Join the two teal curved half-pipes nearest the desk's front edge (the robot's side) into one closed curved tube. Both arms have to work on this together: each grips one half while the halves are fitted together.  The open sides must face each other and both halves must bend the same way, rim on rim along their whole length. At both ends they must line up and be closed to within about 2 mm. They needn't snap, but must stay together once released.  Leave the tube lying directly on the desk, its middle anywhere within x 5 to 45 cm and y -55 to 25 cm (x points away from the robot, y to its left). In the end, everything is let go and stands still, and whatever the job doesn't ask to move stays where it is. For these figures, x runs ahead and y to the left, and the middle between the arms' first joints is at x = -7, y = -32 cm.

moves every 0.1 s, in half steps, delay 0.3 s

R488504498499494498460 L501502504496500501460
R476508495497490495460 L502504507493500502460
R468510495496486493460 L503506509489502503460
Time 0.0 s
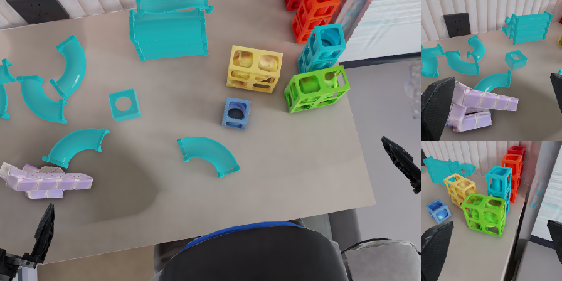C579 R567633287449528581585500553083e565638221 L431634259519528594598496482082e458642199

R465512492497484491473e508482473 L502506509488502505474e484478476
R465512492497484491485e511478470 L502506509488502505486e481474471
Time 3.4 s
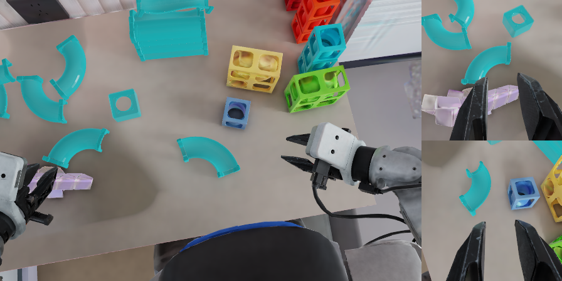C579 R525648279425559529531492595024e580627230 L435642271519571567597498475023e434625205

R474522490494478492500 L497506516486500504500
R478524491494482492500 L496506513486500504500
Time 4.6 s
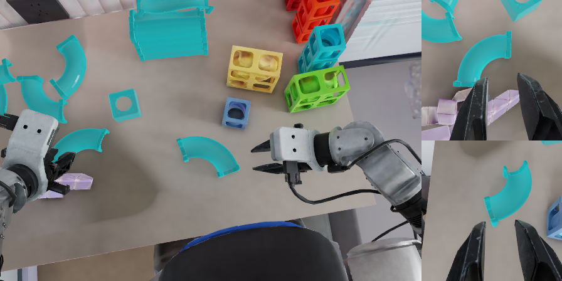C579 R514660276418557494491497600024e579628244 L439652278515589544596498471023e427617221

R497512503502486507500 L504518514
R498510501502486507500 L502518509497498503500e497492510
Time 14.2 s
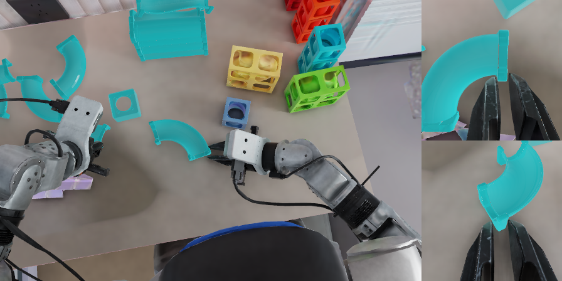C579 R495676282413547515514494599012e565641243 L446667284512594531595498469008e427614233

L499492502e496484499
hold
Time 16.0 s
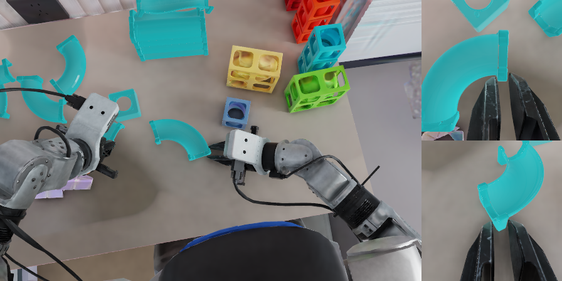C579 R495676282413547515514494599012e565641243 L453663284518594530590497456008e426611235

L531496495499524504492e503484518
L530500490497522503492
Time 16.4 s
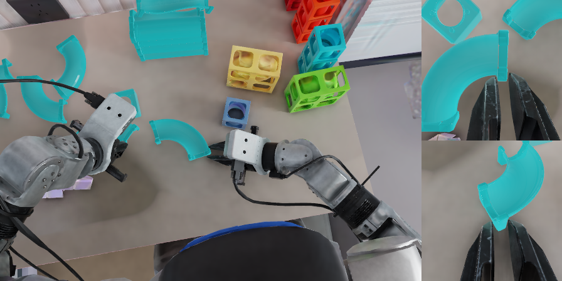C579 R495676282413547515514494599012e565641243 L459661283521594528583498444008e427610238

L532502491498522501492
L531502495499522502492
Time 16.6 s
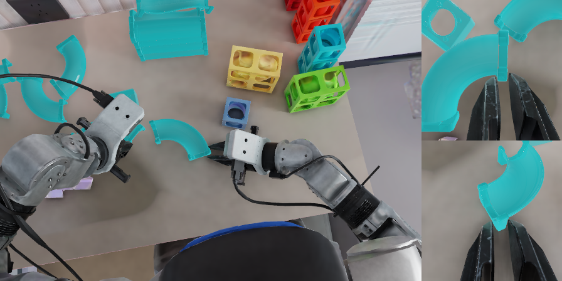C579 R495676282413547515514494599012e565641243 L461661283522594527579498439008e427609239

L529504494499522502492
L529506494499522502492e506490521
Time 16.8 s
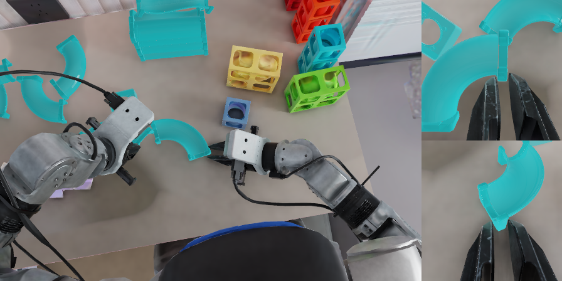C579 R495676282413547515514494599012e565641243 L465660282525594524575497434008e428609241

L529506494499522504492e508488521
L533508495499522502492
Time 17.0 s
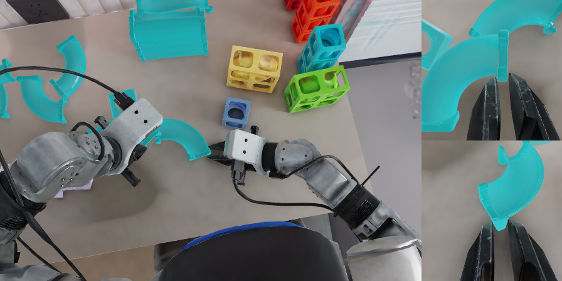C579 R495676282413547515514494599012e565641243 L468660281527594522569497428008e429610243

L532512491498522501492
L520508496500514500492
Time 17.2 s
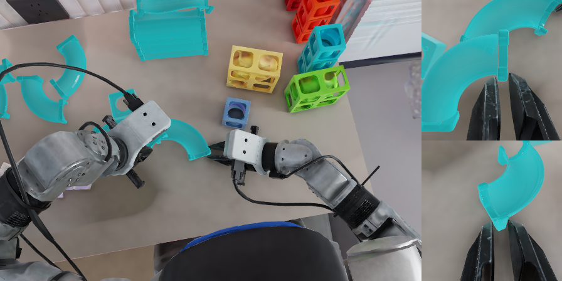C579 R495676282413547515514494599012e565641243 L470660281527594521566498425008e429609244

L519506499501512502492
L521506500501514502492
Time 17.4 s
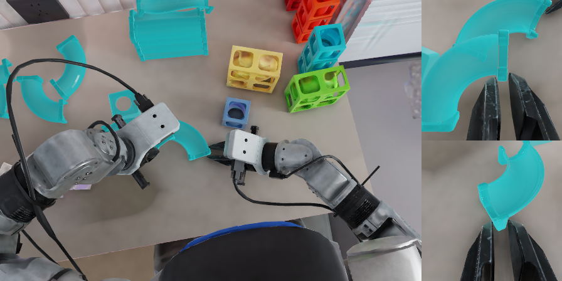C579 R495676282413547515514494599012e565641243 L473661280529594518561497421008e430609246

L521506498501516502492e509494517
L515506498501514502492e506490514
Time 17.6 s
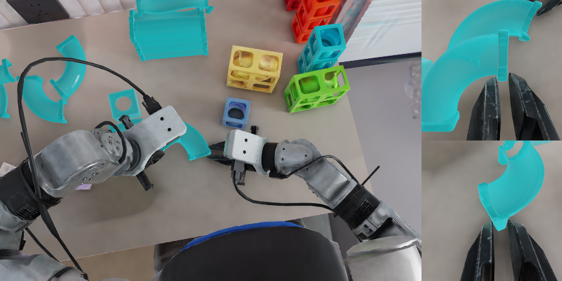C579 R495676282413547515514494599012e565641243 L475661280530594517557497418008e431609247

L520508498500514500492
L518508497500512500492
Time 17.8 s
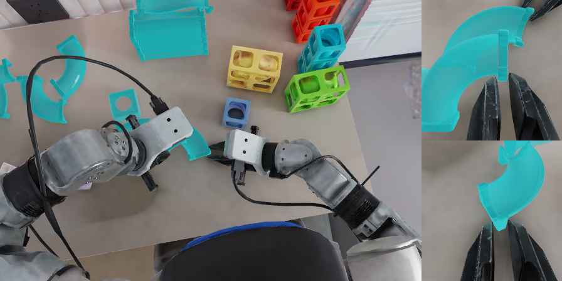C579 R495676282413547515514494599012e565641243 L477661280530594516554497416008e431609249

L515506500502510501492
L512504502501510502492
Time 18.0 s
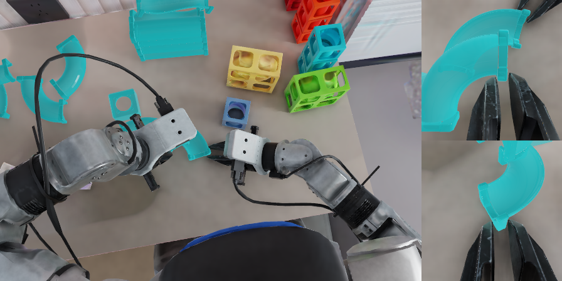C579 R495676282413547515514494599012e565641243 L478662279530594515551497414008e432608250

L514502502501510502492
L514502502501510502492
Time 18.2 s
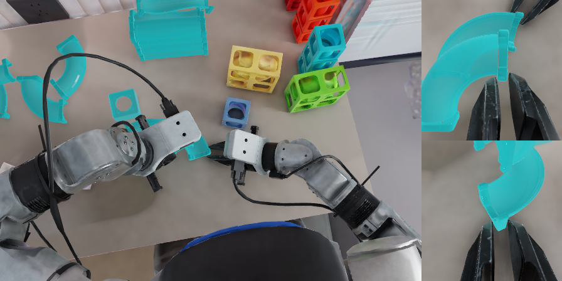C579 R495676282413547515514494599012e565641243 L480662279531594514548497412008e432609251

L508504500501508502492
L508504500501508502492
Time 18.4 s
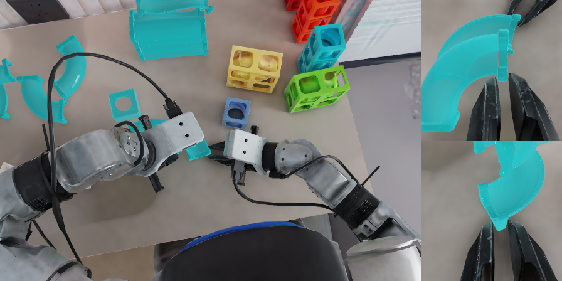C579 R495676282413547515514494599012e565641243 L481662279532594513546497411008e433609252

L510504503501508502492
L512504502502510501492
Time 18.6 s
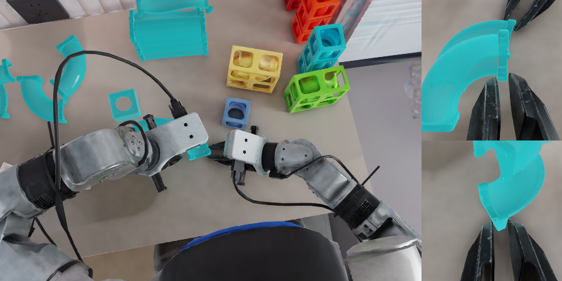C579 R495676282413547515514494599012e565641243 L482662279532594512543497410008e433609252

L512504502502508501492e507492511
L511504503504508501492e507490511
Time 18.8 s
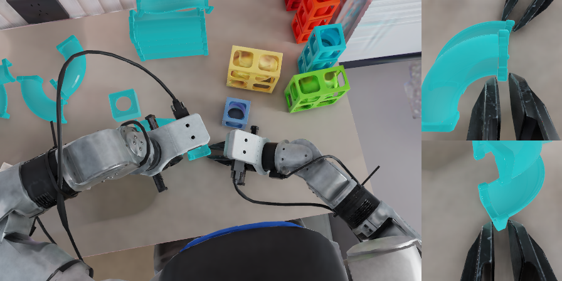C579 R495676282413547515514494599011e565641243 L483663278532594512542497409008e434609253

L513504500502508501492
L514506496498508501492
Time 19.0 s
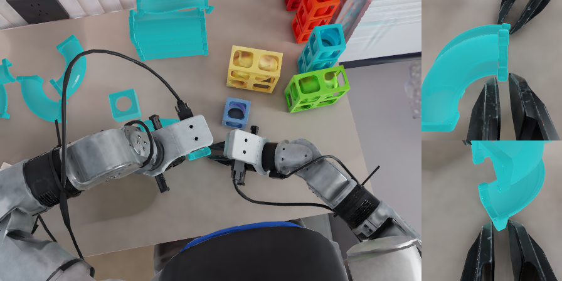C579 R495676282413547515514494599011e565641243 L484663278532594511539497408008e434609254

L513504500500508500492
L508502500
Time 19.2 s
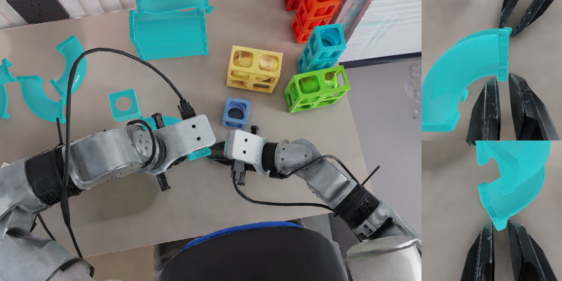C579 R495676282413547515514494599011e565641243 L484663279532594511537498407008e435608255

hold
hold
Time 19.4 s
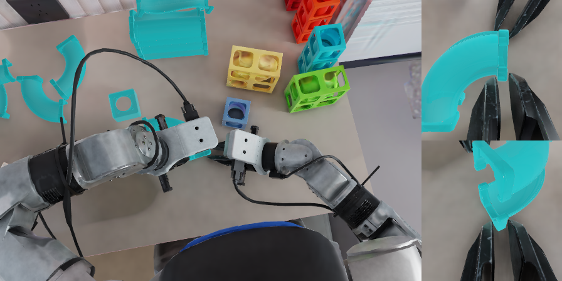C579 R495676282413547515514494599011e565641243 L486663278533594510535497406008e435608255

hold
hold
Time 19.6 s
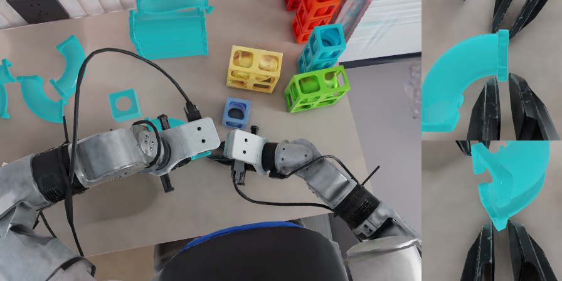C579 R495676282413547515514494599011e565641243 L486663278533594509535497406008e436608256

hold
hold
hold
